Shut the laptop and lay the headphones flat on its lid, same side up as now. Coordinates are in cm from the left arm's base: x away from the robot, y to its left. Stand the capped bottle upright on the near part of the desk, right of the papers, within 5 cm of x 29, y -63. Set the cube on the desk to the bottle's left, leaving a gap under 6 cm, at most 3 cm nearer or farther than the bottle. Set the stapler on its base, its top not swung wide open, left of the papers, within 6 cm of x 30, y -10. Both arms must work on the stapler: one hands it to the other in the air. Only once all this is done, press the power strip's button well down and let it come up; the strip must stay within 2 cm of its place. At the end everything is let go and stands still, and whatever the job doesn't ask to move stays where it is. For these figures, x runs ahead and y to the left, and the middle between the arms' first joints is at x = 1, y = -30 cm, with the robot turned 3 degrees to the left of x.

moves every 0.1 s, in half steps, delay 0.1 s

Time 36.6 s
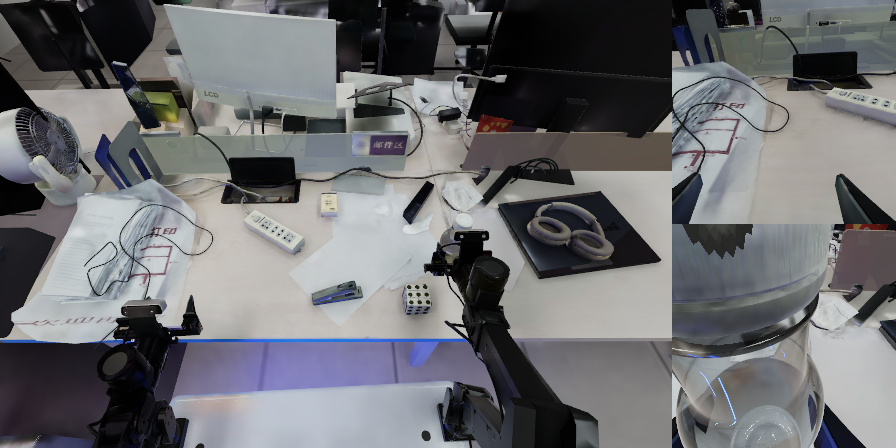C551 R570665360500531595600501500061 L405665331492515599599509507088

R521506414504514498490
R509522431502510498490
R505536448500508498490
R505538472
R505530488
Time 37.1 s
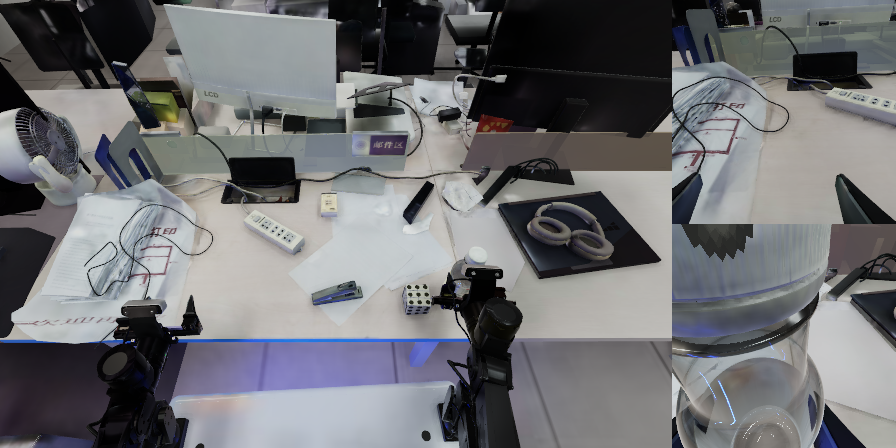C551 R573670343507530595600501492061 L405665331492515599599509507088

R506512499506502497490
R508498503509502495490
R508488505509502495490
R506486505509504495490
R506486505506504497490
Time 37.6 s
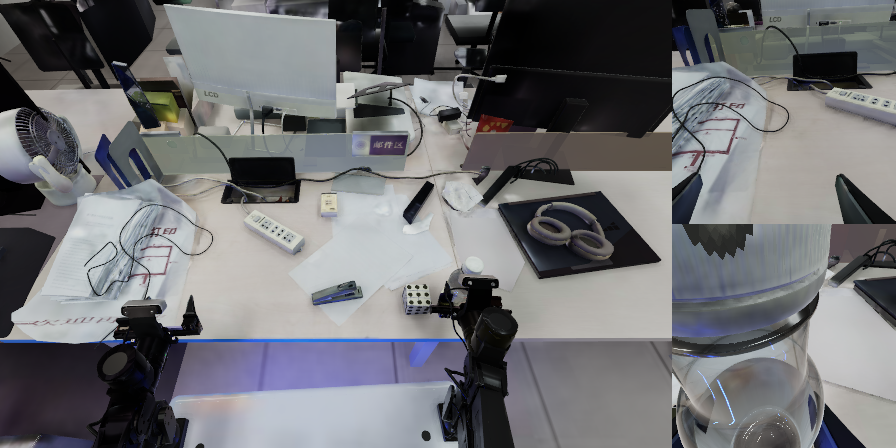C551 R573676341506531595600501493061 L405665331492515599599509507088

R510486505506504497490
R512486503506506497490
R510486505506504497490
R510486505506504497490
R508486505506504497490
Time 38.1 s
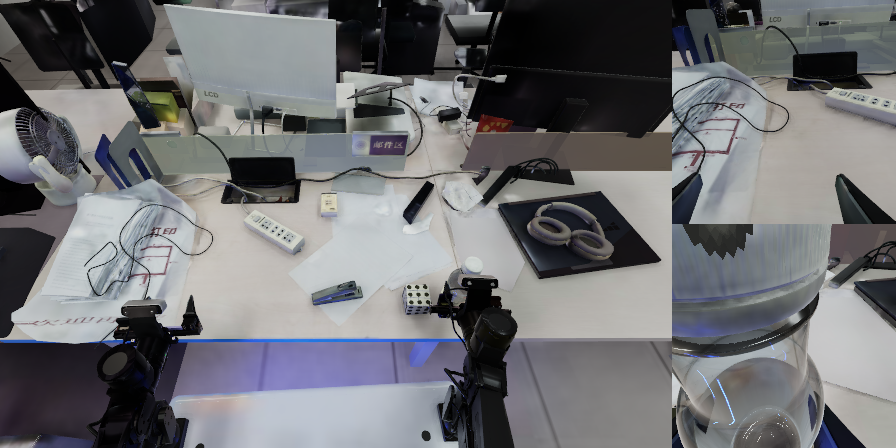C551 R573676341506531595600501493061 L405665331492515599599509507088

R508486503506504497490
R510486503506506497490
R510488503506504497490
R508488503504504498490
R508486505506504497490
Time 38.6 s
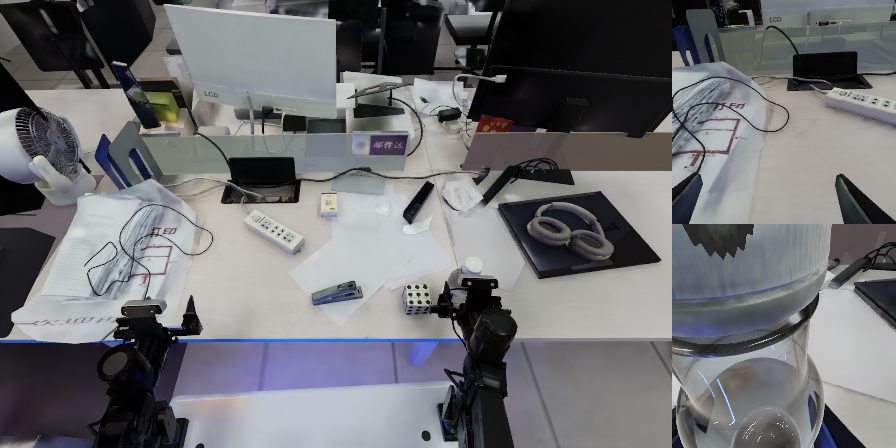C551 R573676341507531595600501493061 L405665331492515599599509507088

R508486505504504496490
R510486505506504497490
R510486505506504497490
R510486505506504497490
R508486505506504497490
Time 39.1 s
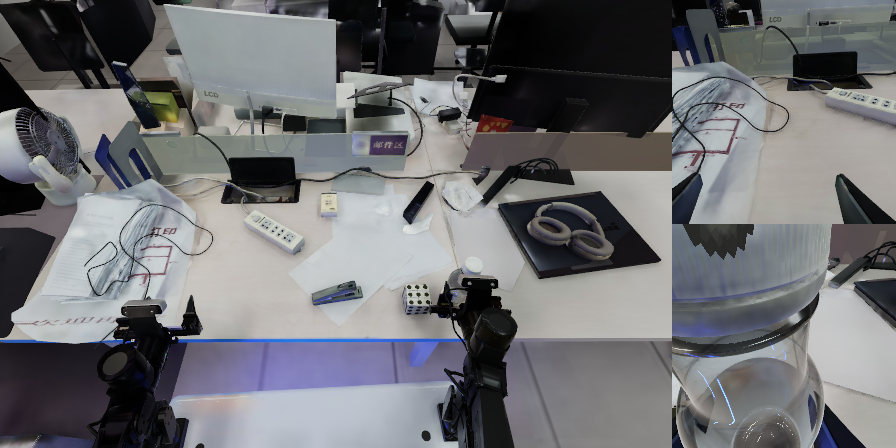C551 R573676341506531595600501493061 L405665331492515599599509507088

R508486503506504497490
R508486503506504497490
R510486503504504498490
R510488503504504498490
R508488505504504496490
